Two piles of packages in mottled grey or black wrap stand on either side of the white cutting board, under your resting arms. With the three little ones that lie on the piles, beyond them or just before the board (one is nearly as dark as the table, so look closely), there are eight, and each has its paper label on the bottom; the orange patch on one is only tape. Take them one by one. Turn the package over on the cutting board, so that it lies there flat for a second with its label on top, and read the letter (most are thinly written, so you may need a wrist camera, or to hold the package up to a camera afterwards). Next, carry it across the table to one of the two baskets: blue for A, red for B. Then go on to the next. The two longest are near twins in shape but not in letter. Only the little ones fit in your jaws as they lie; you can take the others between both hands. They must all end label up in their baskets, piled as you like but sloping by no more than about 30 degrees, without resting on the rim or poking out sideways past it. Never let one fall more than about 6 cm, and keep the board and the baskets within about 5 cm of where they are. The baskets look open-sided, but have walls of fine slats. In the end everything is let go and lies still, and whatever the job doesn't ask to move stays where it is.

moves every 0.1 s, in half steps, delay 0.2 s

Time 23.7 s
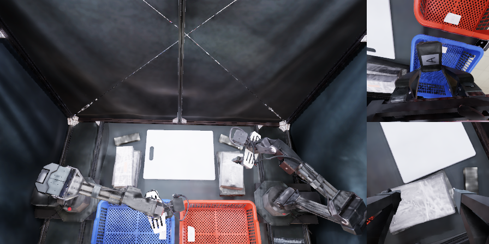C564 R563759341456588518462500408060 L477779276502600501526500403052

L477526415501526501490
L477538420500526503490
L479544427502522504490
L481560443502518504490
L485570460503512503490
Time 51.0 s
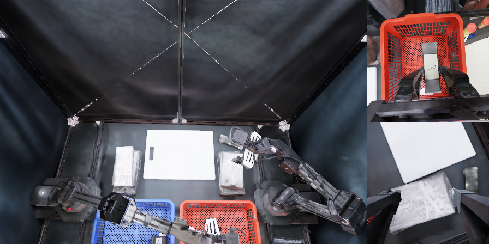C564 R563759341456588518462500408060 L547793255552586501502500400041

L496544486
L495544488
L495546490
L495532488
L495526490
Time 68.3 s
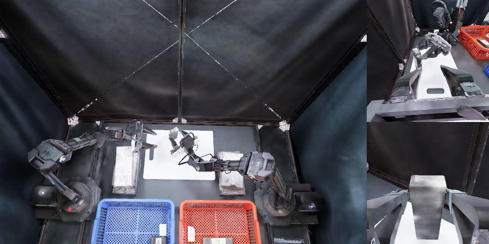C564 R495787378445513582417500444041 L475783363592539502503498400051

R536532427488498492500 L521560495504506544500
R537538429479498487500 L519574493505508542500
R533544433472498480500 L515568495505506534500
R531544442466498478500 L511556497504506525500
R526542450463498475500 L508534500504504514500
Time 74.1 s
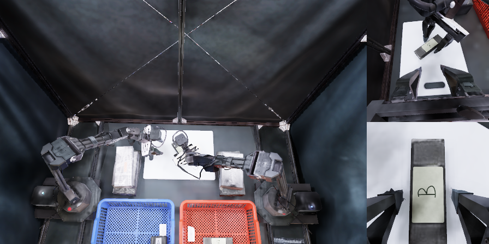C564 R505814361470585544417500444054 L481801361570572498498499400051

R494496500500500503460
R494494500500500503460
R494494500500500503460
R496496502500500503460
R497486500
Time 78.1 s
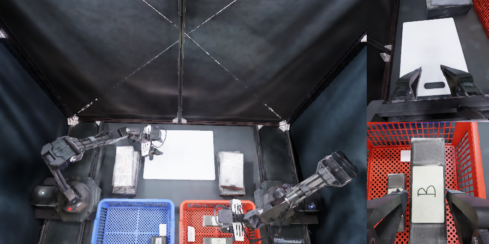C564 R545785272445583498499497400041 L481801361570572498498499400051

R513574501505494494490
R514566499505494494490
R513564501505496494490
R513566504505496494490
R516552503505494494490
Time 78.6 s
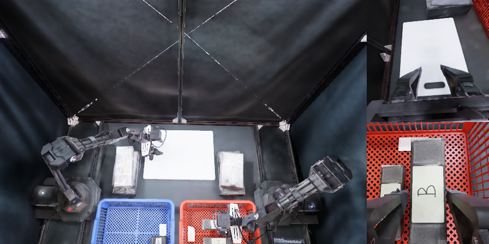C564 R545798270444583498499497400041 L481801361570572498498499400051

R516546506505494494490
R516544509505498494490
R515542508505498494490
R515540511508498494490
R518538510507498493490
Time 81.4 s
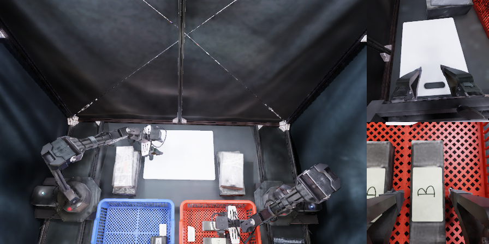C564 R547812271447585499501499400051 L481801361570572498498499400051

R500478500 L490482502500500500494
R497444497 L475462504501498499488
R494416495 L459444509501496499488
R487390494495504503500 L445438510501494499488
R485378492492504503500 L440436508501494499488
R470394503492504506500 L435440504501494501488
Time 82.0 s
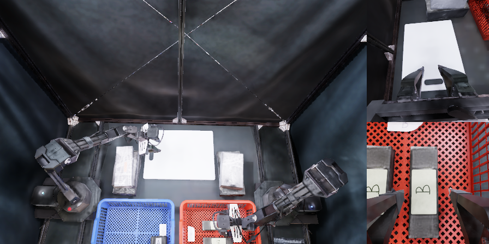C564 R548804273448585501503502400051 L477795362570572498499498400036

R457414518493504507500 L431442502500494503488
R441438536495506509500 L429448498500494503488
R432454543495506512500 L428452497500492503489
R425460548495504514500 L424458491500490506491
R422466548498504514500 L423462490499490507493
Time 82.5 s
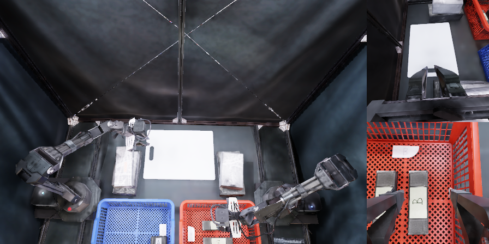C564 R542788277446584500501501400051 L463782362569572501503498400014

R422466551498504514460 L420472484499490507495
R422468548498502514460 L420476484499488510500
R422468551498504514461 L418482480499486510500
R421468552498504514480 L419488476498486511500
R421466552497504516500 L418498475496486513500
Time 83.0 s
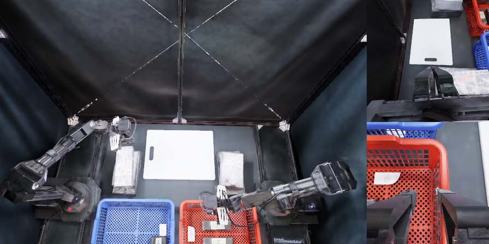C564 R528784288441581501499501400011 L447774359566575506510499401000

R419466554497504516500 L419504473496484513500
R421468555497504516500 L418512469495484514500
R419468554498504517500 L422516467495482514500
R420466557498506517500 L432522471496482513500
R421466558501506517500 L443524476495486512500
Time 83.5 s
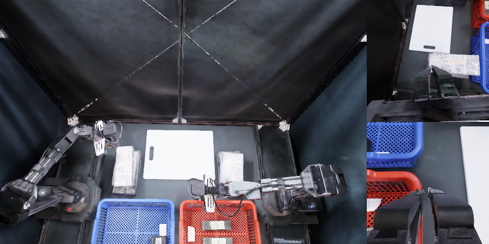C564 R515781300437577502498501400000 L430772353558581512521499402000

R420466560501504517500 L464522484495490509500
R421466558499504516500 L478518491495494506500
R421466561498506517500 L490510496
R421466564500506518500 L494508500
R420466562501506517500 L496510502
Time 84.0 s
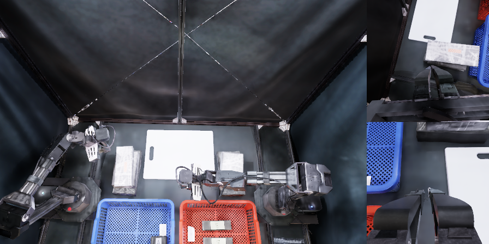C564 R501780311432573503496501400000 L422774349552584515527500404000

R421466564501504517500 L496510502
R423466562501504517500 L496508502
R424466564501506517500 L496508502
R424468564501506517500 L499506501
R424466564501504517500
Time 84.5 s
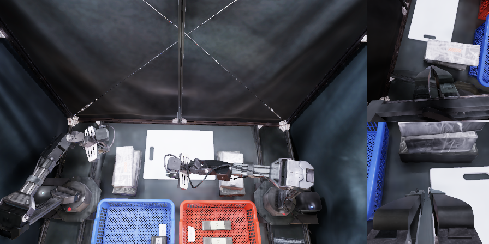C564 R486779323427569504494500400000 L421775348551585515528500404000

R426466565501504517500
R426464565501506517500
R426464565502506518500
R426464565504504517500
R430464563504504517500
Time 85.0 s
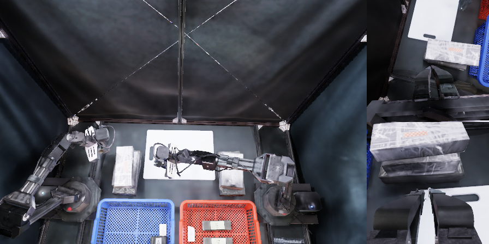C564 R472779335423564506492499400000 L421775349551585514528499404000

R438462560502504515500
R449458548504504514500
R455458541504502514500
R462460536504502514500
R465458533504502514500
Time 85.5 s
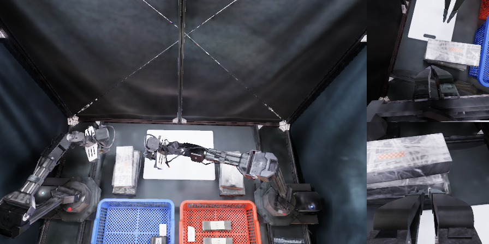C564 R460780345420560507490499400000 L421775349551585514528499404000

R471454533505504512500
R474454525505502512500
R480456522503502511500
R481458521503502511500
R482454526503504511500
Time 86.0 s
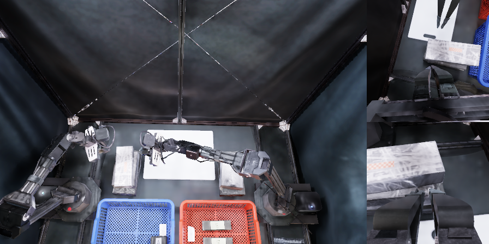C564 R455781349419558508490499401000 L421775349551585514528499404000

R480454525503502511500
R481454524505502510500
R487452521505502510500
R489452515505502510500
R491452510503502511500
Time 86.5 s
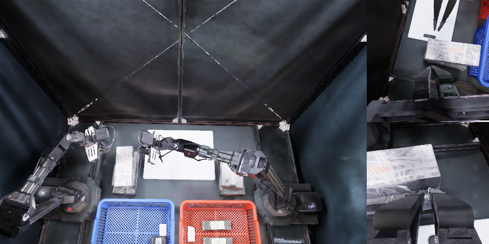C564 R453782351419558508490499401000 L421775349551585514528499404000

R491450510503502511500
R491452510502502510500
R495458512503502508500
R498468509503502505500
R497470506503502505500
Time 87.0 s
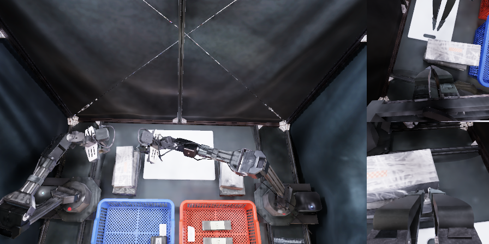C564 R452780352418556508489499401000 L421775349551585514528499404000

R499476501
R500486500
R499490499
hold
hold
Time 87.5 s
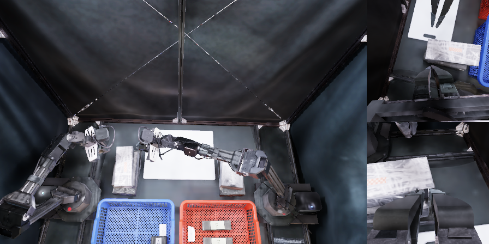C564 R452776353416554510488500401000 L421775349551585514528499404000

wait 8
R500502497
hold
R501510499500500497500 L501508501
R503520497 L504518501
R503544497498502493500 L507538501501502499500
R503568497498502490500 L510554501
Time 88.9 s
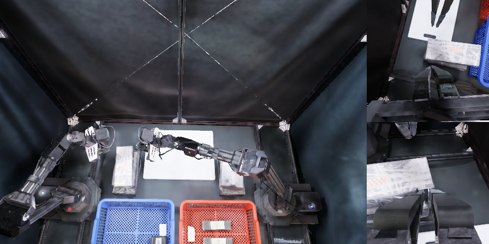C564 R452776353416554510488500401000 L421776349551585515529499404000

R495586493498502487500 L517556499
R487600491496500486500 L523554499
R475580483498498490500 L531536498
R465552479500496494500 L537522498501506499500
R467528473 L531508498
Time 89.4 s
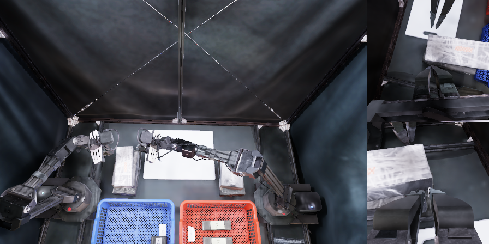C564 R451785354419557512486500401000 L424787349551585515529499404000

R476518470499496499500 L522500496
R483508471 L517492496
R484496470500496500500 L515486495
R486474468499496504500 L515466495498506496500
R487454467496496507500 L517448493496506496500
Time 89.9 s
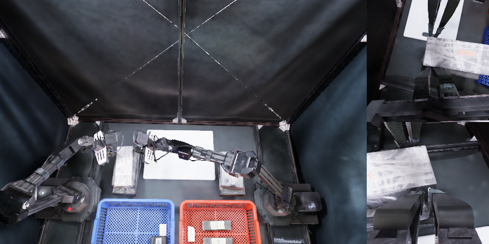C564 R447786354419558512486500401000 L427789350551585515529499404000

R489416458489498515500 L518412495490508493500
R491386459483504519500 L520388496485510492500
R495370455477506522500 L521366495481510491500
R499368450476506521500 L525356493480512493500
R503376449475504518500 L526358491478512494500
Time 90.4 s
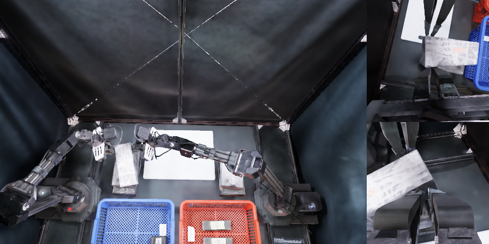C564 R448772353415552511482492402000 L428776347552586503525489404000

R506386452478504515500 L529362491481512494500
R505416456485502511500 L528390493487508494500
R501438460490500508500 L526416491491508495500
R495470463495496503500 L522450493497508495500
R491490468 L519472493500508494500
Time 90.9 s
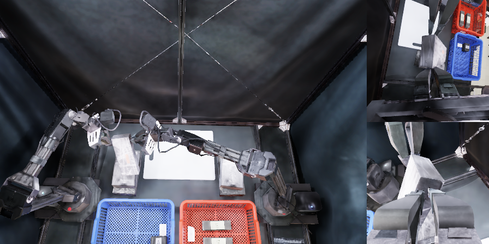C564 R451747350410543510477474406000 L430751347552584488521473406000

R490502469 L517482493503506494500
R489504471 L517486493501504493500
R490502469 L517484493503504494500
R490502469 L514484494503504494500
R490502472 L514484494503504494500
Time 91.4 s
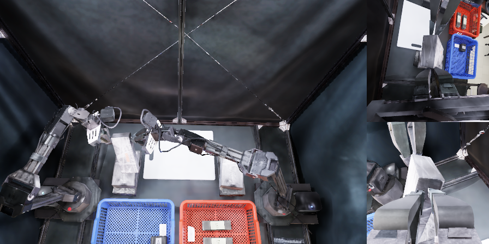C564 R451744350410542510477472407000 L431748346552584485520471406000

R490504472 L517484493503504494500
R490504472 L515486495503504494500
R490506472 L514488494503504494500
R490504475 L514488494503504494500
R490508472 L514488494503504494500
R497508476504494496500 L523488499505504494500
R509510484505496491500 L533490505508504494500
R528514493509494484500 L553492516517504493500
R544520505513494479500 L569492525521504492500
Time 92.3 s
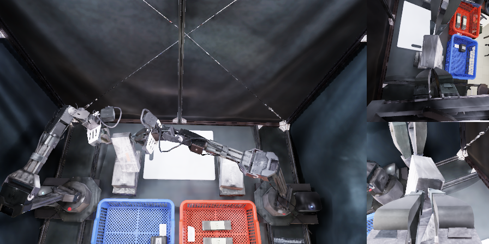C564 R452743349410542510478474406000 L432748347552584486520472406000

R561532519516496474500 L585494528526504491500
R566532522517496469500 L590494532528504490500
R566538525517496467500 L594494530528504490500
R568538526518494468500 L595490532529504489500
R568540529518494468500 L597490530531504490500
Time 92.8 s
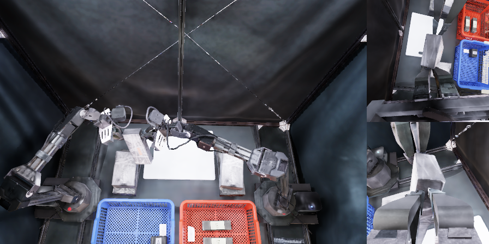C564 R464743354417554513476487404000 L444750354554584499520486403000

R568540526518496468500 L598488529531506490500
R565546529517496469500 L595492529531506490500
R564548528515496471500 L595494526528506490500
R560556532514498478500 L591502528526506491500
R555564531515498484500 L588508525526506491500
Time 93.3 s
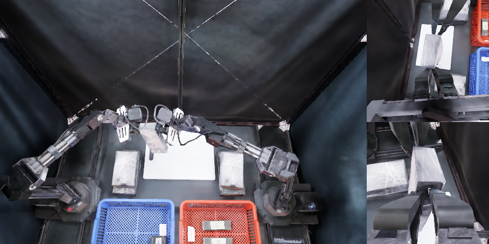C564 R479745362429567521477507403000 L460753362556581515520504402000

R553568534515500489500 L585514525526506491500
R551572535515500492500 L584516527524506492500
R549574536515500492500 L583518524524506492500
R550572534515500492500 L585520522522508493500
R551568535515500492500 L588516522525508493500
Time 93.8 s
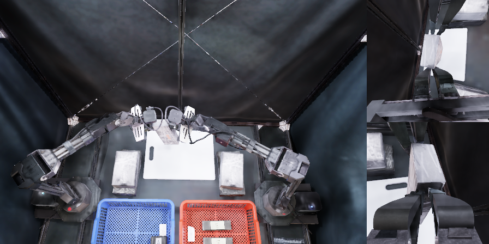C564 R493753371435570531478522405000 L473761372557577527520519404000

R551568535514500494500 L588514522525508493500
R550570528512500495500 L586516515522508493500
R546578520510500495500 L584516508522508493500
R538572497504500496500 L573512488517508493500
R531570474 L565510467512508492500
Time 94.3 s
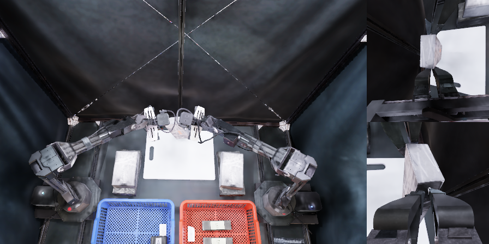C564 R505763380438567541478535409000 L485772380557574536520530407000

R517560442496496496500 L552496439507510493500
R507554423493494493500 L538492419503510494500
R496556405485490492500 L527496401497514497500
R492558396481486491500 L520494397494516497500
R491568393477486490500 L517500397491516498500
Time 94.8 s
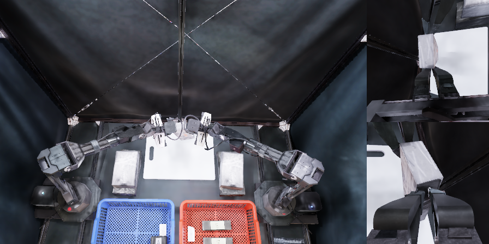C564 R512769375438566542477536410000 L492779374558573537520531407000

R491572393475484489500 L516502399487516496500
R496582397475484489500 L516508404484518497500
R496586400474484490500 L514512410484518497500
R498594407471484490500 L514518416484516494500
R498596412471486490500 L516522420484516494500
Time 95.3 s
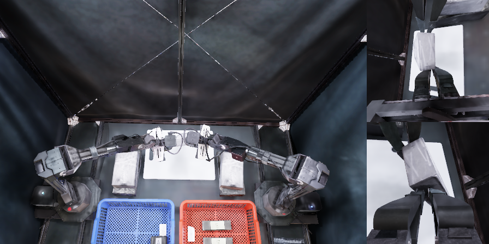C564 R511775358437572529485525404000 L492786356558579522512519403000

R499604421471486490500 L515534430484516494500
R499608426471486490500 L514542437483514495500
R501612433474488490500 L516546447486512495500
R502612440475492491500 L515550454488510495500
R503608449483494492500 L514552464494506495500
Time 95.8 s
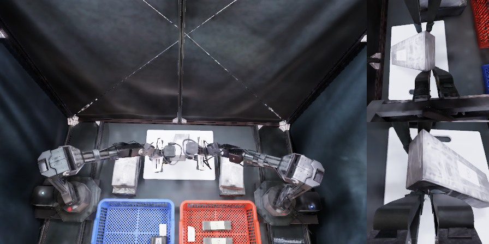C564 R511789345436576511495510401000 L492798342558581504502504400000

R505608456487496494500 L514550472497504495500
R515594465490498491500 L503540479
R525582469490502491500 L492530485501502499500
R539564484491500489500 L479512500
R548550500492500490500 L467504516
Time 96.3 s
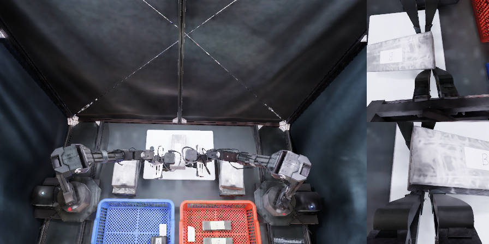C564 R511804340436577504498504400000 L491811337559581498499498400000

R547542529494502489500 L470498546
R541538550492504490500 L478492564
R532534545494502492500 L486488557
R522532538495500493500 L493490547
R516530533495500493500 L499488543
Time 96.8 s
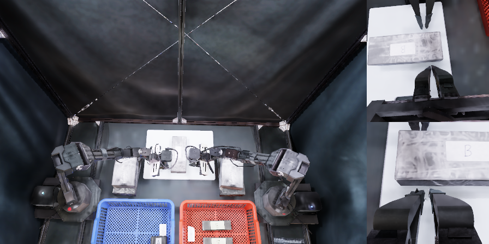C564 R516808345438578503498502400000 L487813342559581497499498400000

R513528530495500493500 L499490543
R514530529495500493500 L498490538
R514528523494502495500 L498490533
R515528516494502495500 L496490526
R516530515495502493500 L497488524
